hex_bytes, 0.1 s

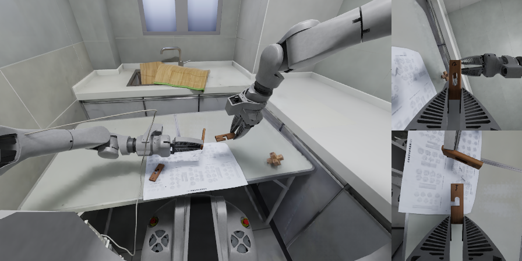R 170 410 535, -15 95 27, -27 -30 91, 26. L 17 422 480, 99 8 11, 11 -94 -32, 26. Base. Camera 554, 0 59 81, 100 -1 0

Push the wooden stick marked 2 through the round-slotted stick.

8147FB800800800800FFF8047F982F7FA7FF7F2FFF800800800
